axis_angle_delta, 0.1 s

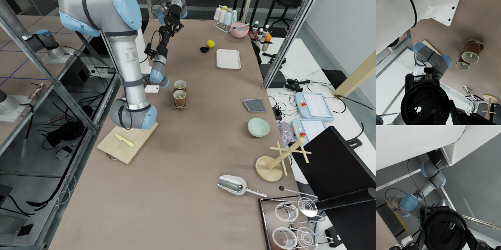R 216 -22 414, 12 89 43, 48 -43 76, 78. L 250 -5 403, -9 -87 -49, 87 16 -46, 17. Camera 413 -1070 914, -3 57 -82, 100 6 1

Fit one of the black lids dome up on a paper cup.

right position: 0.0 0.0 0.0; gripper: 4.3
left position: 0.0 0.0 0.0; gripper: 0.0
